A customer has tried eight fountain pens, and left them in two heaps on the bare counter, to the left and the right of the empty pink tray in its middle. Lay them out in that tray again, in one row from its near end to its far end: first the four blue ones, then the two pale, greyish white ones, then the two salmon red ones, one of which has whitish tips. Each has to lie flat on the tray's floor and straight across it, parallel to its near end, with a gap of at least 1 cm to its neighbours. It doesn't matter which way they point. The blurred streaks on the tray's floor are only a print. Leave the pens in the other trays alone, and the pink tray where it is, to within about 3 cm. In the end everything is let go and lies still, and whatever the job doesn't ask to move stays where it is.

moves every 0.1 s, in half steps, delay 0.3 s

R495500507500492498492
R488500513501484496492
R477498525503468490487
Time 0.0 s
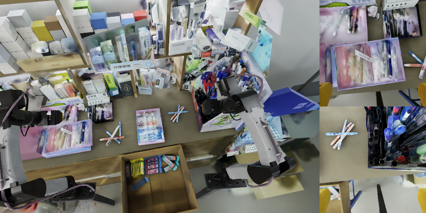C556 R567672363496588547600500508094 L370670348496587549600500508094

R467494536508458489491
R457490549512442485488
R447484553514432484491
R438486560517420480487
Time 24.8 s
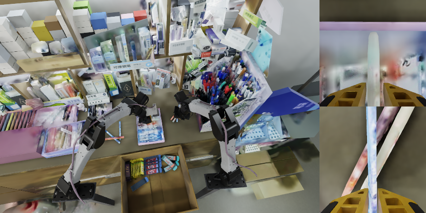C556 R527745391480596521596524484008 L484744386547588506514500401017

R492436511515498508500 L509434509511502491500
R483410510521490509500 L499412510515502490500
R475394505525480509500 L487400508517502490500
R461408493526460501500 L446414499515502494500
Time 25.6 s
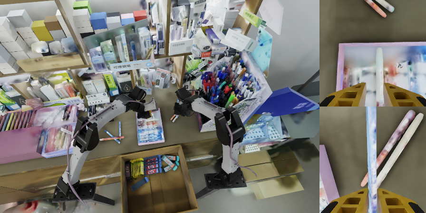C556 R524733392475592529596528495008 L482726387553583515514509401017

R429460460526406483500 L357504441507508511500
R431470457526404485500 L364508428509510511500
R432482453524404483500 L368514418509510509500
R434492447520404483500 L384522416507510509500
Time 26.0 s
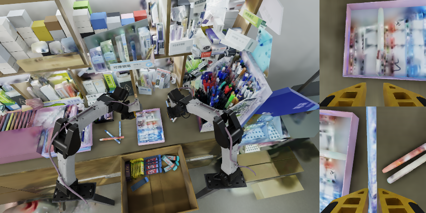C556 R514728385472593525591518536008 L458722382549585519515513402017

R434500447520402483500 L398526418505510509500
R437516445516402482500 L421532427503508508500
R441528440515402480500 L434538431501508506500
R447534443513408481500 L451540445499508506500
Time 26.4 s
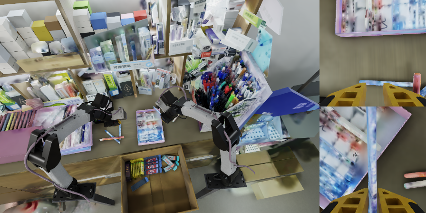C556 R504725377469593521566505575008 L438721371546586524513520403017

R452532447510416485500 L458540452495506505500
R461532457508428489500 L472538464493506505500
R467534461505438491500 L482536471494504503500
R474536466501450490500 L487532478494504501500
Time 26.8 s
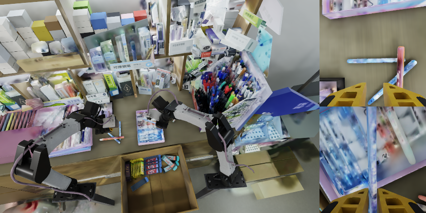C556 R496729368471595512526495597008 L428723362544586525511523403017

R480538471499460492500 L488528482494502501500
R485532480497472494500 L490522485494502501500
R490526487497480496500 L492522485494502501500
R489516490496486497500 L492522485494502501500
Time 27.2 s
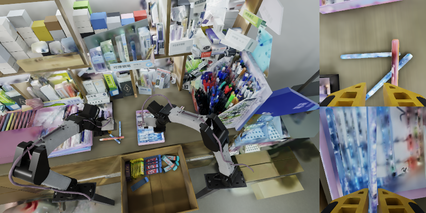C556 R492733363474596507497492600008 L426725360543587524509522403017

R489510490498490500500 L490522483494502501500
R489506490498492502500 L492520485
R491506491496494501500 L495512491
R491506491496494501500 L501506496
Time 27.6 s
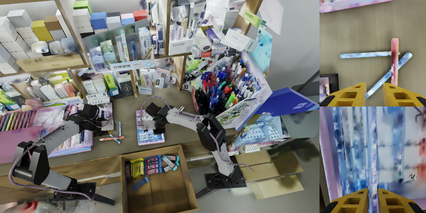C556 R492736362477597504490493599008 L426726359543587524509522403017

R491506491498494502500
R491506493
R495506495
R496504499
